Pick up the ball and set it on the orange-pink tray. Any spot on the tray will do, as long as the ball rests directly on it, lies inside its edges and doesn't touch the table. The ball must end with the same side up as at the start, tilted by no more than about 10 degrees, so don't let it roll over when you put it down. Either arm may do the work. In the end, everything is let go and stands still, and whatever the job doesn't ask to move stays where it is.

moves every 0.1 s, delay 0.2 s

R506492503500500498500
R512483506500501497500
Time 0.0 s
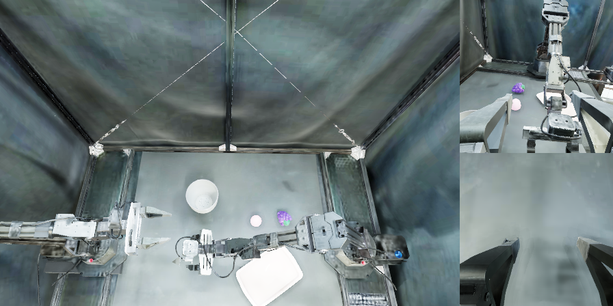C563 R467779284428570497499503600067 L462713296600498506506487401068

R523471511500502494500
R528458517500503493500
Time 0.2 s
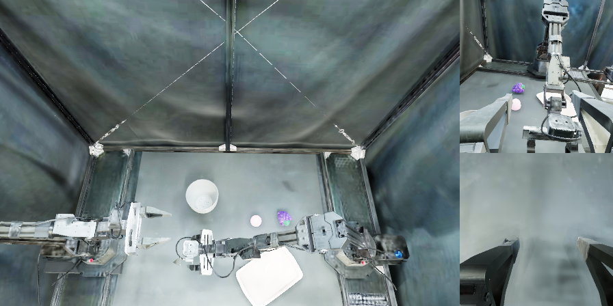C563 R469780284430572497498502600067 L462713296600498506506487401068

R533461518500503492500
R534468519500503491500
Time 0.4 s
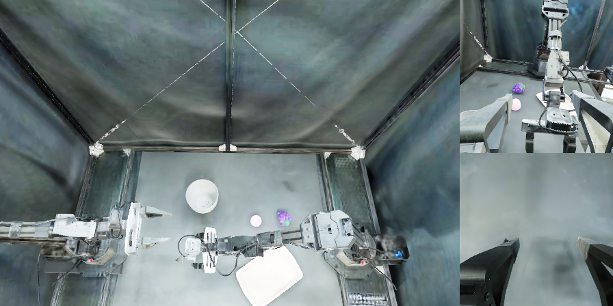C563 R474777286434575498500502600067 L462713296600498506506487401068

R534474517500503490500
R524480511500502494500
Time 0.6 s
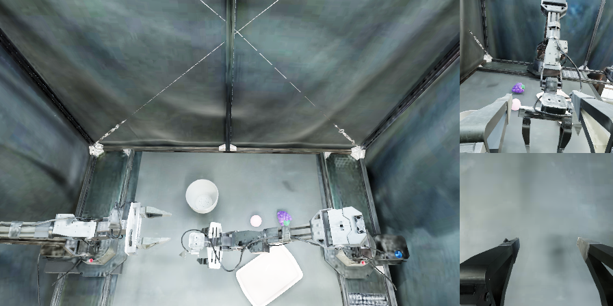C563 R479772289439579500502502600067 L462713296600498506506487401068

R525485511500502493500
R531490514500503491500
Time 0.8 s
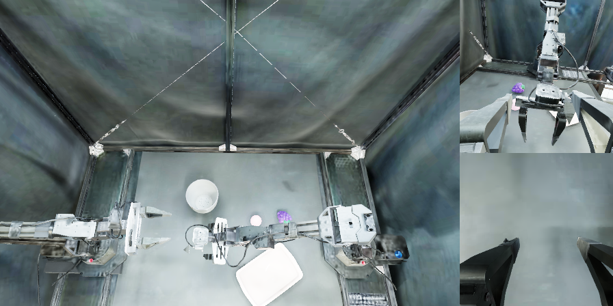C563 R485769292444583501504502600067 L462713296600498506506487401068

R537490518500504489500
R526491514500503492500
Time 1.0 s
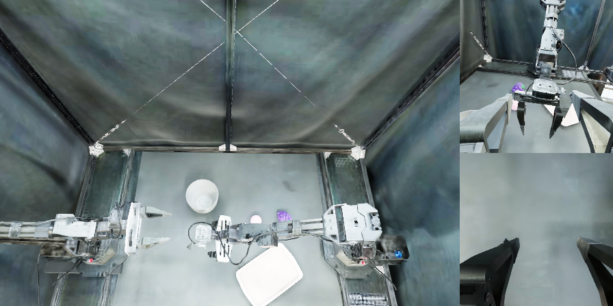C563 R490768294449586502505501600067 L462713296600498506506487401068

R526493514499503492500
R530495515499504490500
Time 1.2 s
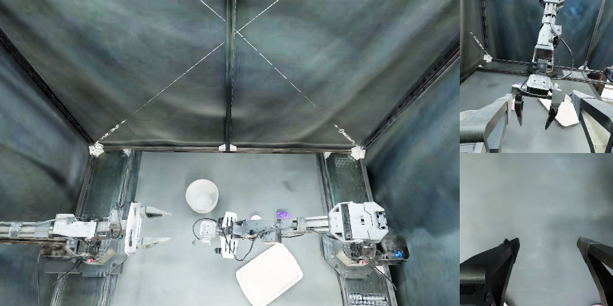C563 R496767297455589503508501600067 L462713296600498506506487401068

R536495518499504488500
R526494513500503492500
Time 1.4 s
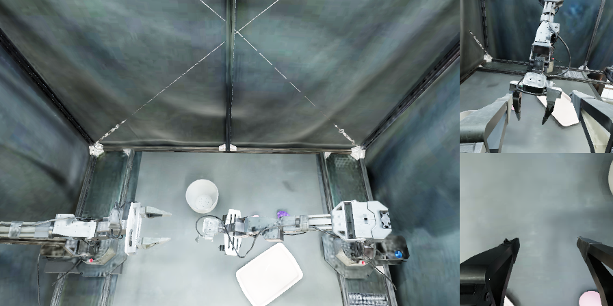C563 R501767300460592503509501600067 L462713296600498506506487401068

R526494513500503493500
R531494514499504491500
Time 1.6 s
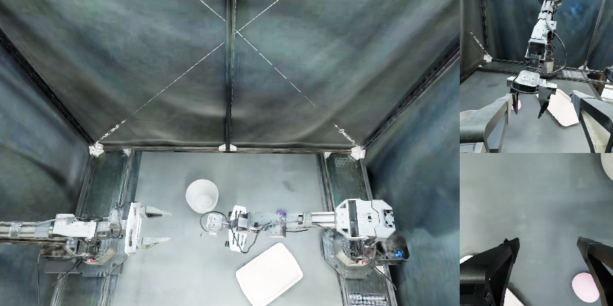C563 R507768303468595503512501599067 L462713296600498506506487401068

R536494517498506489500
R527495514499505492500
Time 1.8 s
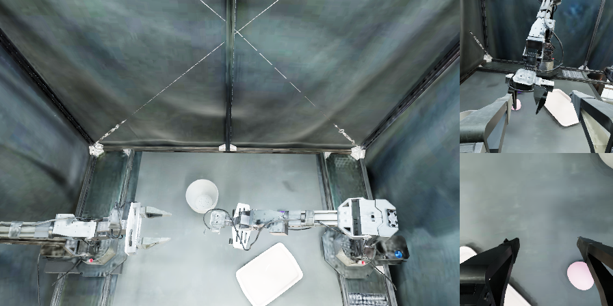C563 R511768305473596504514500599067 L462713296600498506506487401068

R527495513499504494500
R528494511499504494500
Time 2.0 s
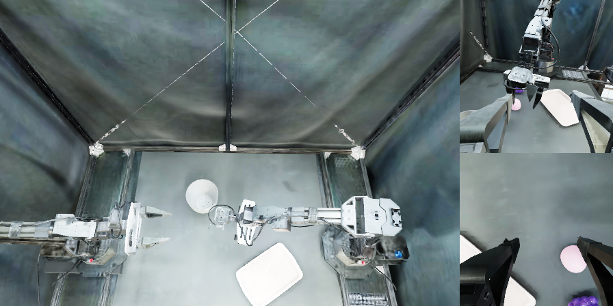C563 R517767308479598504518500598067 L462713296600498506506487401068

R527493513499505494500
R524494512499505495500
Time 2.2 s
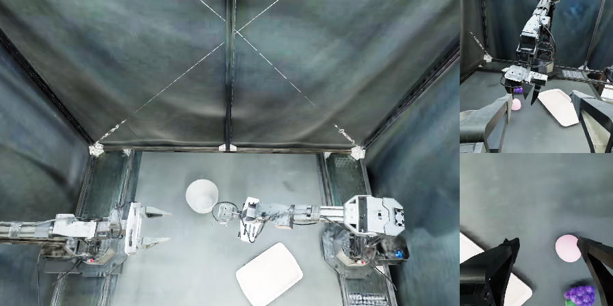C563 R522767310483599503520500598067 L462713296600498506506487401068

R516495507499503497500
R513496505499502497500
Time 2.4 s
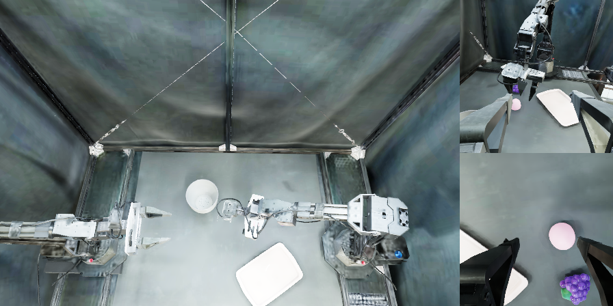C563 R527767312487599503523500597067 L462713296600498506506487401068

R511498505500502498500
R511498505500502498500
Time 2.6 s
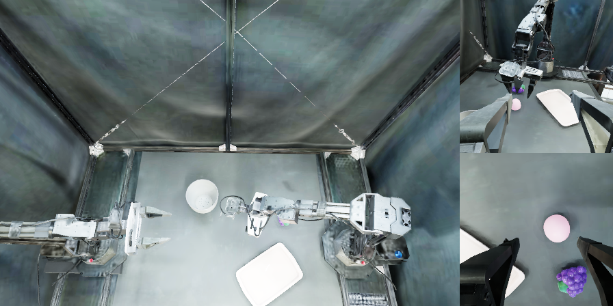C563 R529766313490599503525500597067 L462713296600498506506487401068

R509498504
R509498504499502499500
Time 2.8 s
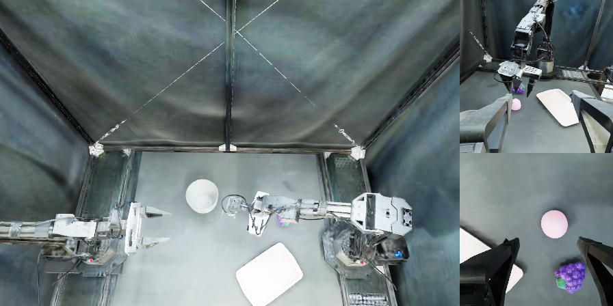C563 R531766314491600503526500597067 L462713296600498506506487401068

R508498504
R508498504500502499500
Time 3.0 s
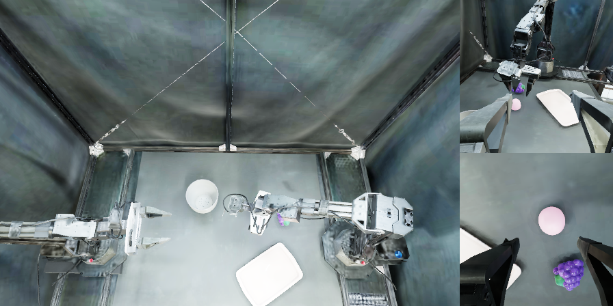C563 R533766315492600503527499596067 L462713296600498506506487401068

R507498503
R505497501
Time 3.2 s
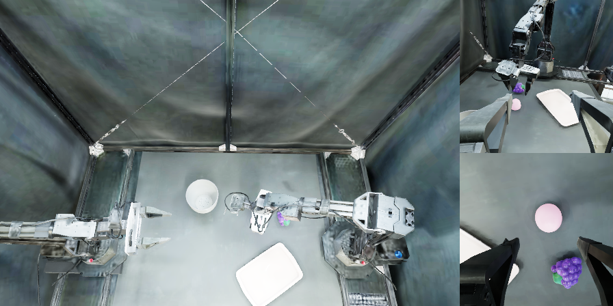C563 R534767316493600503528499596067 L462713296600498506506487401068

R502497500
R501498500
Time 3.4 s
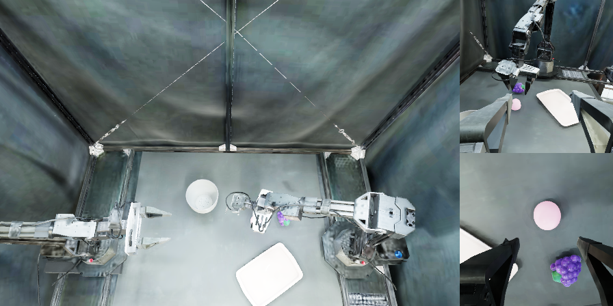C563 R535767316494600503528499596067 L462713296600498506506487401068

R501498500
R501498500
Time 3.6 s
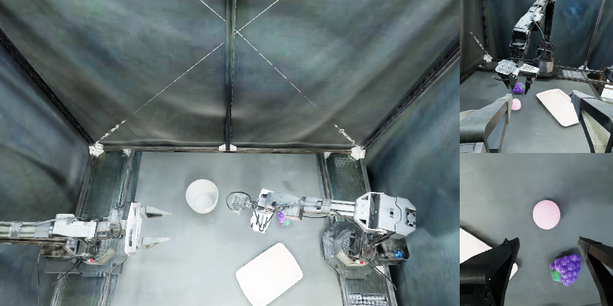C563 R536767316494600503529499596067 L462713296600498506506487401068

R500497500
R500497500
R500497500
R500497500
R500497500
R500497501
R500497500
R500497500
R500498500
R500497500
R500497500
R499508502
R497518503
R498527503
R498528502
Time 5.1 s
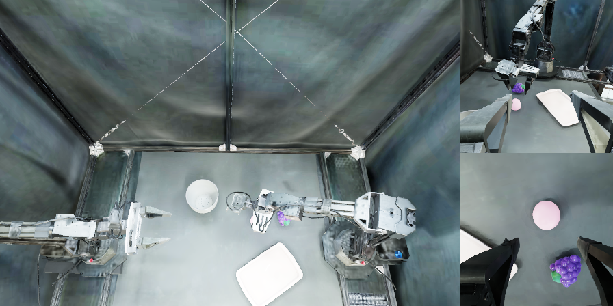C563 R535768316493600503529499596067 L462713296600498506506487401068

R499525501499501498500
R500520501
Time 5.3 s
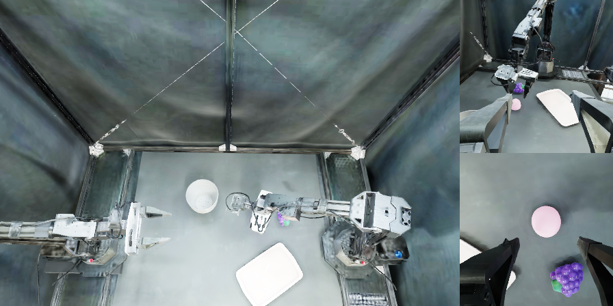C563 R535772317492600503529499596067 L462713296600498506506487401068

R501514501
R501512501
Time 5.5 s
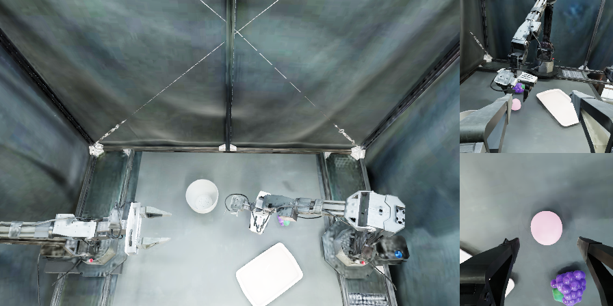C563 R534776317493600503529499596067 L462713296600498506506487401068

R500511500
R501512500
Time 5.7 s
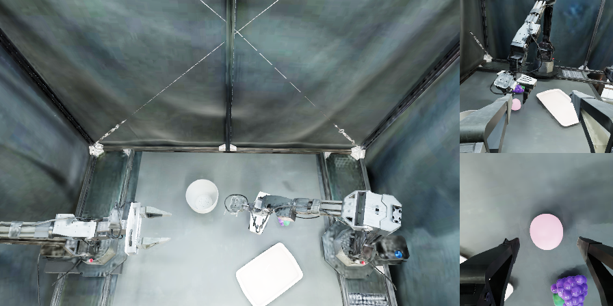C563 R534778317493600503529499596067 L462713296600498506506487401068

R502512500
R501512499
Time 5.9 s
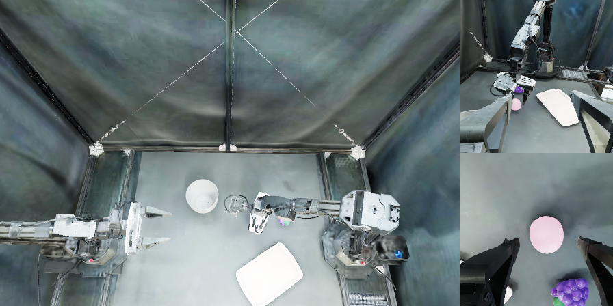C563 R534779318493600503529499596067 L462713296600498506506487401068

R501510500
R502507499500500500460
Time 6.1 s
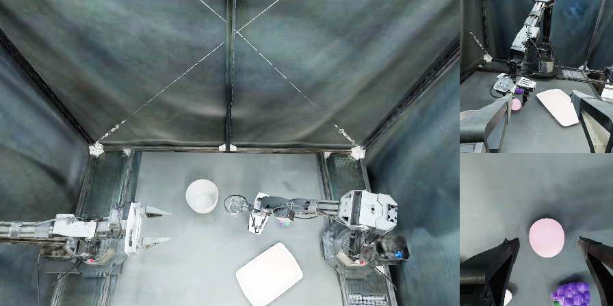C563 R534781318493600503529499596067 L462713296600498506506487401068

R502505499500500499460
R502503500500500499460
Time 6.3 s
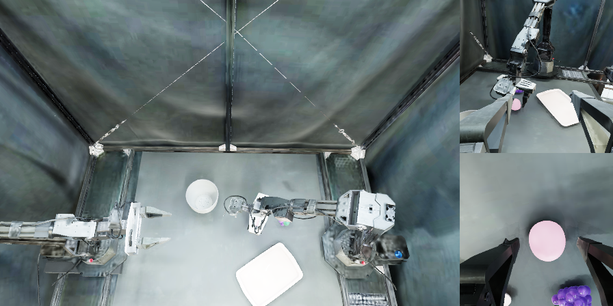C563 R534782318493600503529499596060 L462713296600498506506487401068

R501503500499500499460
R501502500499500499460
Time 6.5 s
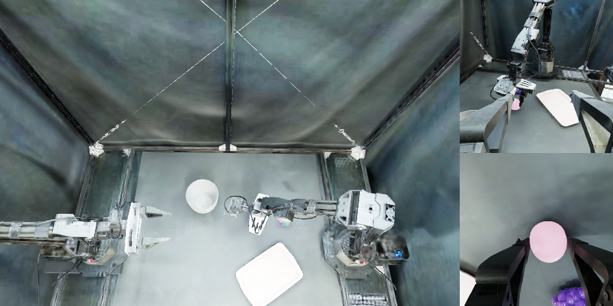C563 R534783318493600503529499596041 L462713296600498506506487401068

R501502500500500499460
R502503500
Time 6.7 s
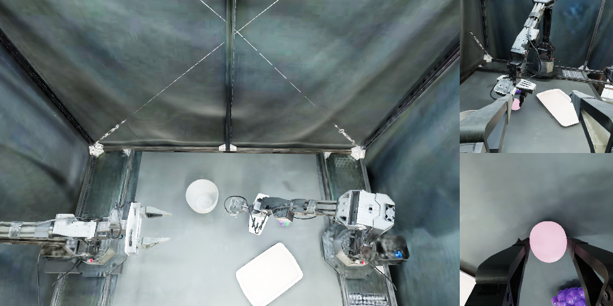C563 R534783318493600503529499596041 L462713296600498506506487401068

R501502499
R501502499
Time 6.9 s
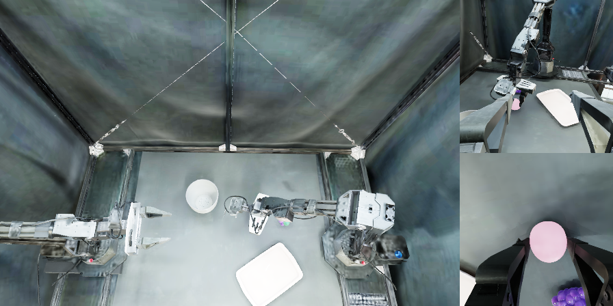C563 R534783318493600503529499596041 L462713296600498506506487401068

R501502499
R501502499
R501502499
R501502500
hold
R501502500
R501502499
R501502499
R501502499
R501502500
R501492497
R502482494499499499490
R504473481499495500490
R502466468500490502490
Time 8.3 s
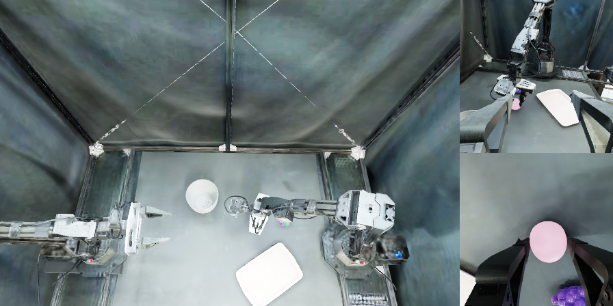C563 R535782317495600502529499596041 L462713296600498506506487401068

R503470459500487502490
R506477456500486502490
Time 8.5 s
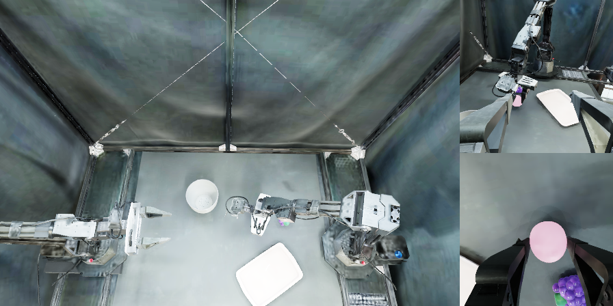C563 R536778315495600502527499596041 L462713296600498506506487401068

R509481458500487501490
R506486472500491501490
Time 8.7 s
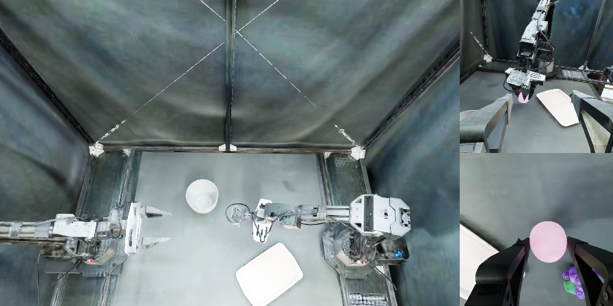C563 R536773308495600502520499598041 L462713296600498506506487401068

R506492471500490501490
R507496467500488501490
